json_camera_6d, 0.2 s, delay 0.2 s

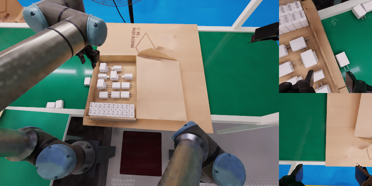R 376 -158 398, 5 -16 99, -100 -3 5, 87. L -252 -146 674, -9 58 81, -92 -37 16, 57. Camera 750, -2 -36 -93
{"right": {"position": [0.376, -0.158, 0.398], "rotation": [-0.019, 0.986, 0.165, -0.998, -0.028, 0.048], "gripper": 0.087}, "left": {"position": [-0.252, -0.146, 0.674], "rotation": [-0.391, 0.726, -0.565, -0.916, -0.367, 0.162], "gripper": 0.057}}

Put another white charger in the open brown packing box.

{"right": {"position": [0.376, -0.158, 0.398], "rotation": [-0.019, 0.986, 0.165, -0.998, -0.028, 0.048], "gripper": 0.088}, "left": {"position": [-0.258, -0.141, 0.691], "rotation": [-0.509, 0.694, -0.509, -0.858, -0.457, 0.233], "gripper": 0.057}}
